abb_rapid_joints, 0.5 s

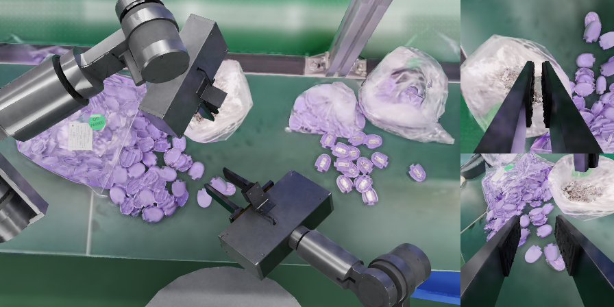R joints 100 -98 -103 -106 31 72 -22, 392 14 95, 50 69 -53, 69 -68 -24, 34. L joints -141 -100 148 -69 -51 96 51, 515 41 95, -14 -24 -96, -91 40 3, 6. Camera 263 -8 1041, 19 1 -98, 5 -100 0
T_ROB_R: MoveAbsJ [100.3,-97.8,-103.5,-105.9,31.4,71.7,-22.0], vmax, fine, tool0;
T_ROB_R: g_MoveTo 34.0;
T_ROB_L: MoveAbsJ [-140.6,-100.3,148.0,-68.7,-51.3,95.9,51.1], vmax, fine, tool0;
T_ROB_L: g_MoveTo 5.8;

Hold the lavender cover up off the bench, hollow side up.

T_ROB_R: MoveAbsJ [114.8,-95.4,-113.6,-98.2,27.0,84.3,-28.4], vmax, fine, tool0;
T_ROB_R: g_MoveTo 32.7;
T_ROB_L: MoveAbsJ [-140.7,-100.3,148.0,-68.2,-51.4,95.9,51.8], vmax, fine, tool0;
T_ROB_L: g_MoveTo 0.0;
